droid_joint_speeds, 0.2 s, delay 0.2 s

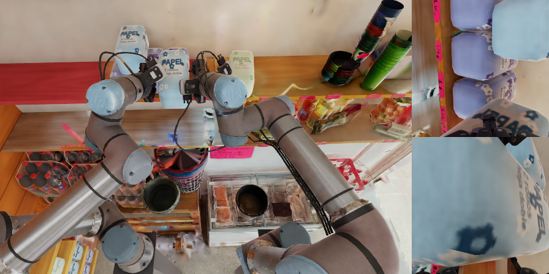R joints 112 -103 103 -149 -87 102, 482 39 535, 77 35 -53, 56 0 83, 53. L joints 43 -121 111 -133 -62 63, 469 168 546, 81 -21 -54, 56 0 83, 0. Camera -160 0 1096, 57 0 -82, -2 -100 -1

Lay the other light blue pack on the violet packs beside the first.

[0.00, 0.00, 0.01, 0.00, 0.00, 0.00, 0.40, -0.01, 0.00, 0.01, 0.00, 0.00, 0.00, 1.00]
